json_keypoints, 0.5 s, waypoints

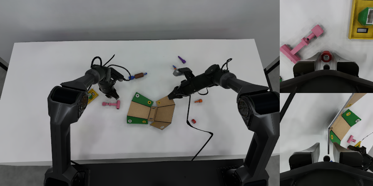R 354 -98 98, -8 64 -76, -41 68 61, 26. L 401 207 16, -2 1 -100, 70 72 0, 20. Camera 20 38 954, 38 2 -93, -1 -100 -2
{"right": {"points": [364.0, -174.7, 190.3, 363.6, -113.6, 84.5, 345.0, -82.5, 112.5]}, "left": {"points": [402.9, 205.5, 136.0, 414.6, 221.8, 15.9, 386.5, 192.8, 16.1]}}

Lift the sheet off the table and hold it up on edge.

{"right": {"points": [363.9, -174.6, 190.5, 363.3, -113.2, 85.0, 345.0, -82.6, 112.5]}, "left": {"points": [404.8, 202.9, 134.1, 422.8, 222.8, 13.9, 384.6, 182.7, 14.3]}}
